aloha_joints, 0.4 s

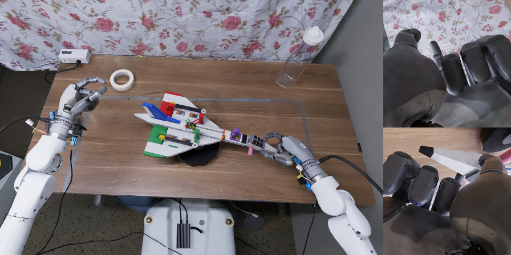R joints -94 -50 20 -118 -6 5 13, 458 -271 148, 23 66 -72, -96 29 -4, 34, tips -40 -146 233, -37 -188 235, -13 -144 135, 8 -147 132, 28 -154 129. L joints 70 50 -8 -107 -48 -4 -3, 575 286 350, 35 -94 2, 91 34 -25, 20, tips -58 150 223, -58 179 224, -25 147 126, -5 154 128, 13 161 121. Camera 149 4 947, 43 0 -90, 2 -100 1
[1.215, 0.880, -0.139, -1.869, -0.836, -0.069, -0.056, 0.21, -0.058, 0.150, 0.223, -0.058, 0.179, 0.224, -0.025, 0.147, 0.126, -0.005, 0.154, 0.128, 0.013, 0.161, 0.121, -1.638, -0.867, 0.349, -2.056, -0.108, 0.096, 0.219, 0.36, -0.040, -0.146, 0.233, -0.037, -0.188, 0.235, -0.013, -0.144, 0.135, 0.008, -0.147, 0.132, 0.028, -0.154, 0.129]

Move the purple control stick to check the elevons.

[1.218, 0.879, -0.141, -1.869, -0.840, -0.069, -0.054, 0.24, -0.058, 0.151, 0.223, -0.058, 0.178, 0.224, -0.025, 0.147, 0.126, -0.005, 0.154, 0.128, 0.013, 0.161, 0.121, -1.681, -0.865, 0.437, -2.066, -0.070, 0.116, 0.263, 0.39, -0.040, -0.146, 0.233, -0.036, -0.187, 0.235, -0.013, -0.144, 0.135, 0.008, -0.147, 0.132, 0.028, -0.154, 0.129]
